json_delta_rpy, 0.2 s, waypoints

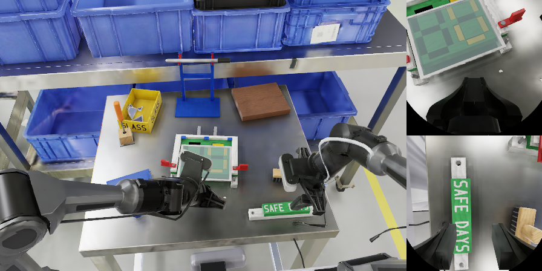R 203 -214 53, 9 28 -96, 100 -3 9, 45. L 245 0 37, 53 -31 -79, -50 -86 0, 0. Camera -196 19 736, 67 -4 -75, -7 -100 -2

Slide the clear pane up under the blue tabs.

{"right": {"position": {"x": -16.2, "y": 5.7, "z": -3.4}, "rotation": {"roll": 1.3, "pitch": 4.6, "yaw": 1.1}}}
